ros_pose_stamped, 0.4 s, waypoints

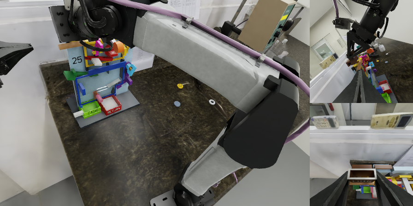R 419 -25 366, 86 20 -48, 22 -98 -1, 44. L 363 76 343, 23 -96 14, -83 -27 -48, 0. Camera -34 6 597, 54 -41 -74, -41 -89 20
right_pose: {position: {x: 0.4194, y: -0.0246, z: 0.3659}, orientation: {x: -0.855, y: -0.090, z: -0.507, w: 0.062}}
right_gripper: {position: 0.0437}
left_pose: {position: {x: 0.3635, y: 0.0756, z: 0.3432}, orientation: {x: 0.397, y: -0.523, z: 0.690, w: 0.304}}
left_gripper: {position: 0.0000}

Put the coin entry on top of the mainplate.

right_pose: {position: {x: 0.4342, y: -0.0252, z: 0.3659}, orientation: {x: -0.856, y: -0.086, z: -0.507, w: 0.063}}
right_gripper: {position: 0.0000}
left_pose: {position: {x: 0.3633, y: 0.0756, z: 0.3433}, orientation: {x: 0.396, y: -0.523, z: 0.691, w: 0.304}}
